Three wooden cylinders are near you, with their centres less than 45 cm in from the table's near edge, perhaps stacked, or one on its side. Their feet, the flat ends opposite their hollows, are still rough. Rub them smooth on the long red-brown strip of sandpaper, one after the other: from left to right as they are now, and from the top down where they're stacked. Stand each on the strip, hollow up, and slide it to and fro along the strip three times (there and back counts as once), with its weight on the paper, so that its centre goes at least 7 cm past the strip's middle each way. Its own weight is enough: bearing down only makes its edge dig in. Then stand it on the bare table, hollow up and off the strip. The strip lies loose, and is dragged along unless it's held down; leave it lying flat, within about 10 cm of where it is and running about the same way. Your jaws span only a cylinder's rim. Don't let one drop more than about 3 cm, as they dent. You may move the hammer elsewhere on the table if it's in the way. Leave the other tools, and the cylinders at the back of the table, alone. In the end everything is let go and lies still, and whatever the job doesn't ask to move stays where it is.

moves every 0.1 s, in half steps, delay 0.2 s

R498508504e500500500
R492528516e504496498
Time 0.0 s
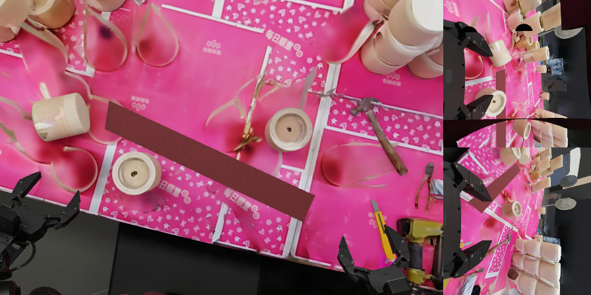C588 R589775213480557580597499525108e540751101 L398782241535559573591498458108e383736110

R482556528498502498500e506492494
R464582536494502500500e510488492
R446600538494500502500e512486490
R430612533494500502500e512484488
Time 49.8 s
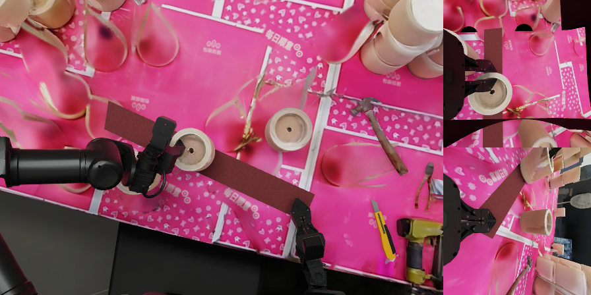C588 R558832223485562577598498520000e552745100 L465808265511595529592502460019e377712236

R502512490 L458504516
R502512490 L470506512
R502512490 L474506512
R502512490 L474506510
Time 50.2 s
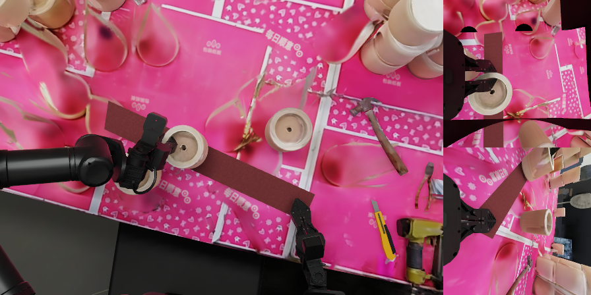C588 R558832223485562577598498520000e552745100 L460808268511595529592502460019e373711234

R502512490 L474504510
R502512490 L476504508
R502512490 L480508508
R502512490 L482510510
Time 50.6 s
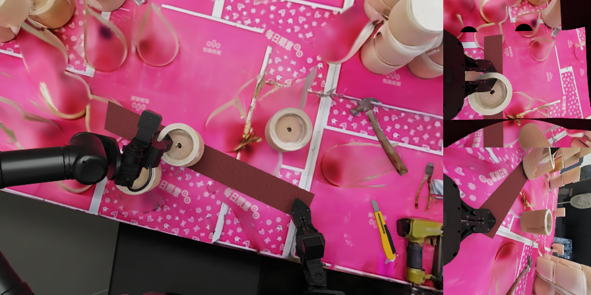C588 R558832223485562577598498520000e552745100 L457808269511595529592502460019e371710233

R502512490 L480508510
R502512490 L478504510
R502512490 L480506508
R502512490 L484506506
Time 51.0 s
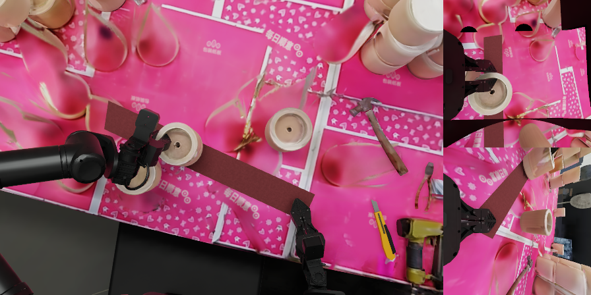C588 R558832223485562577598498520000e552745100 L456808269512595528591501460019e370710232

R502512490 L486504504
R502512490 L488504504
R502512490 L500500500500500500490
R502512490 L500500500
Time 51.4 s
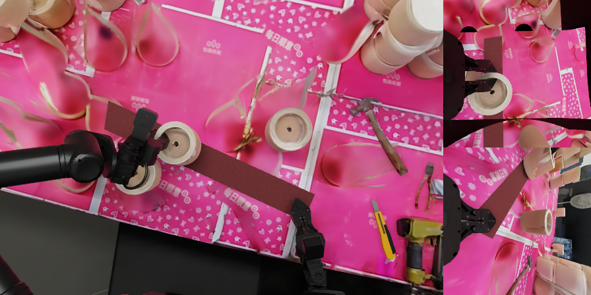C588 R558832223485562577598498520000e552745100 L455808270511595529592501460019e369710232

R502512490
R502512490
R502512490
R502512490
R502512490
R502512490
R502512490
R502512490
R502512490
R502512490
R502512490 L502482504
R502512490 L502464506
R502512490 L516458530
R502512490 L534460552502500494490
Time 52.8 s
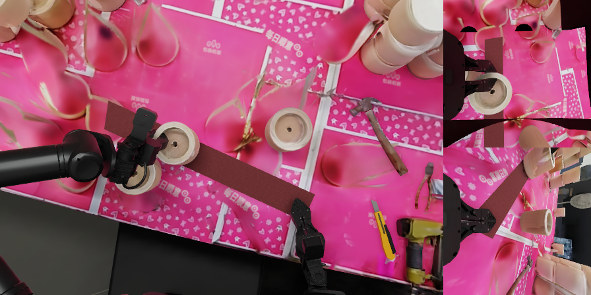C588 R558832223485562577598498520000e552745100 L453806270509596528592502460017e370709233

R502512490 L547468570502500492490
R502512490 L543480576502500492490
R502512490 L541486566502500494490
R502512490 L541484566502500494490
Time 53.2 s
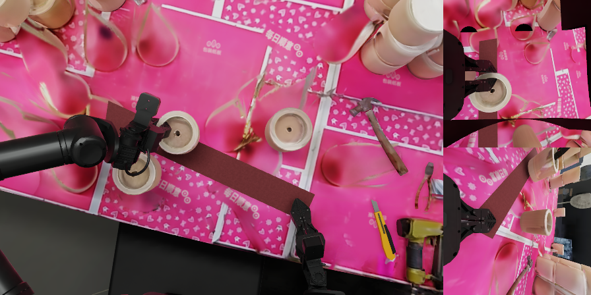C588 R558832223485562577598498520000e552745100 L458803279511596527592501460017e374706235

R502512490 L545484570500500492490
R502512490 L543482568502500492490
R502512490 L541482566502500494490
R502512490 L538486558502500494490
